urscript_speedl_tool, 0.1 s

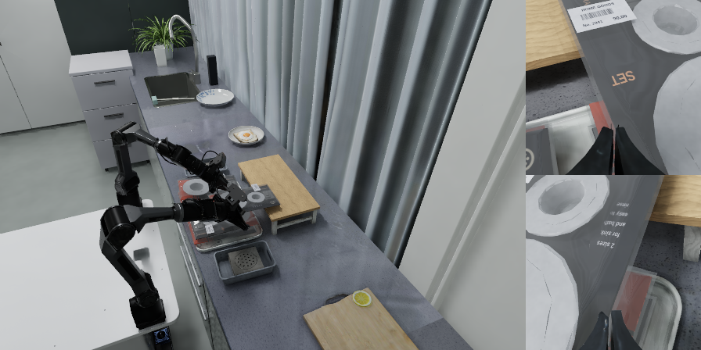R -76 841 932, 46 62 64, 67 23 -70, 0. L -130 841 1071, 77 64 -4, 3 -10 -99, 0. Camera 977, 0 59 81, 100 0 0

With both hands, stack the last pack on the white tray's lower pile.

speedl(in_tool([-0.106, -0.047, -0.069, -0.03, -0.01, 0.06]), a=5) # right
rq_move(255) # right
speedl(in_tool([-0.106, 0.027, -0.081, -0.01, -0.04, 0.05]), a=5) # left
rq_move(255) # left
